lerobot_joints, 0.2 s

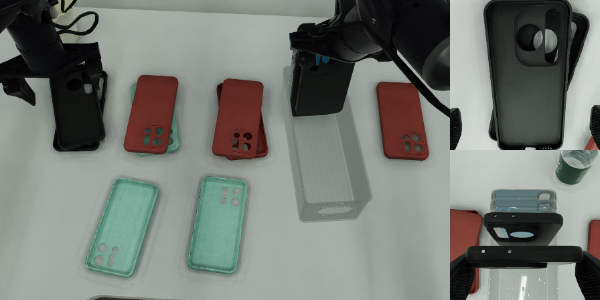R joints 21 113 -97 -8 50 15, 483 -146 192, 50 8 -86, 15 -99 0, 79. L joints -5 128 -108 1 69 -26, 469 271 79, 7 0 -100, 35 -94 2, 98. Camera 20 -28 691, 50 4 -86, 8 -100 0
{"right_j1.pos": 20.8, "right_j2.pos": 113.0, "right_j3.pos": -97.5, "right_j4.pos": -8.0, "right_j5.pos": 50.4, "right_j6.pos": 15.5, "right_grip.pos": 79, "left_j1.pos": -5.3, "left_j2.pos": 127.7, "left_j3.pos": -107.9, "left_j4.pos": 1.3, "left_j5.pos": 69.4, "left_j6.pos": -26.2, "left_grip.pos": 99}

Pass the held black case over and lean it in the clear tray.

{"right_j1.pos": 20.8, "right_j2.pos": 115.2, "right_j3.pos": -95.4, "right_j4.pos": -8.6, "right_j5.pos": 46.8, "right_j6.pos": 16.7, "right_grip.pos": 68, "left_j1.pos": -6.0, "left_j2.pos": 129.9, "left_j3.pos": -107.1, "left_j4.pos": 1.2, "left_j5.pos": 68.4, "left_j6.pos": -26.9, "left_grip.pos": 100}
